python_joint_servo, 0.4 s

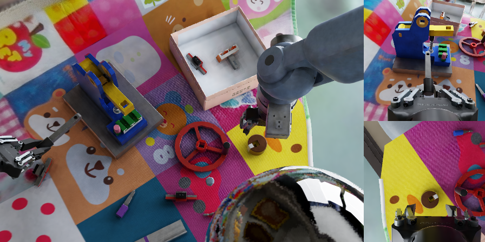R joints -113 -49 53 121 6 -1 -41, 329 -228 80, 1 -1 -100, 50 87 0, 61. L joints -61 -25 121 -98 -70 3 34, 473 215 135, 25 -64 -72, -92 -38 2, 20. Camera 33 93 1113, 35 -15 -92, -40 -92 0
right.servo_j([-1.966, -0.852, 0.925, 2.118, 0.112, -0.025, -0.723])
right.gripper.move(0.061)
left.servo_j([-1.061, -0.443, 2.116, -1.718, -1.224, 0.044, 0.594])
left.gripper.move(0.020)

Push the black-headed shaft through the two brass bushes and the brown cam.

right.gripper.move(0.062)
left.servo_j([-1.023, -0.561, 1.969, -1.629, -1.283, 0.081, 0.673])
left.gripper.move(0.000)
